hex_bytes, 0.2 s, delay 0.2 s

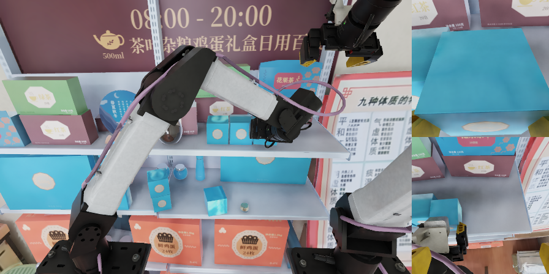R 297 82 532, 5 69 72, 100 2 -10, 93. L 192 305 610, 1 46 89, 100 7 -5, 69. Camera 670, -1 47 88, 100 2 0

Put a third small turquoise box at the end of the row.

8027FF7F48118067FB0007FF7FA7FD7FE7FF7F5B06
